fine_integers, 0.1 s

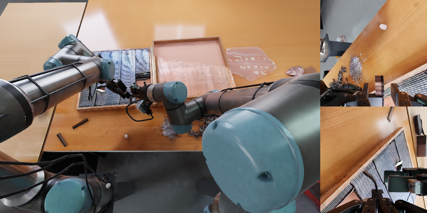R 428 155 99, 38 60 -71, 37 60 71, 4. L 415 190 113, -38 -60 -70, 36 60 -71, 42. Camera 48 24 787, 42 1 -91, -1 -100 -2
42791,15461,9866,7434,26181,10782,363,41458,18975,11276,-7327,-26152,10872,4203

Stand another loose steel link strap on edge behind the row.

42790,15462,9866,7430,26172,10788,3,41760,19370,11587,-7359,-26188,10851,4168
